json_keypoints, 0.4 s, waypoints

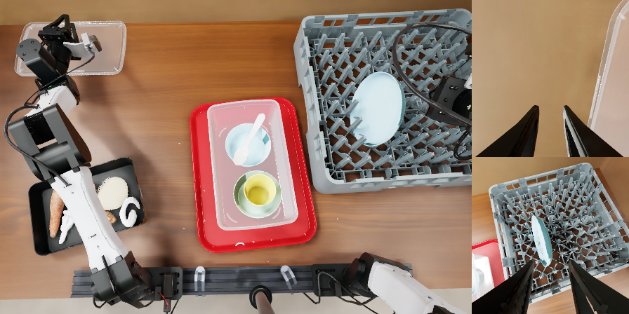R 320 -346 319, 61 -17 -77, -28 -96 0, 42. L 685 484 105, 100 -5 -3, -3 0 -100, 30. Camera 65 29 789, 30 -1 -95, -2 -100 0
{"right": {"points": [246.2, -325.5, 411.2, 328.1, -316.7, 318.6, 310.9, -376.2, 318.5]}, "left": {"points": [565.6, 490.6, 108.7, 684.7, 484.1, 80.4, 686.1, 484.1, 130.4]}}

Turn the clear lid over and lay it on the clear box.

{"right": {"points": [246.3, -325.5, 411.2, 328.2, -316.6, 318.5, 310.8, -376.3, 318.4]}, "left": {"points": [526.1, 487.4, 168.1, 638.6, 484.2, 119.7, 648.5, 483.4, 168.3]}}
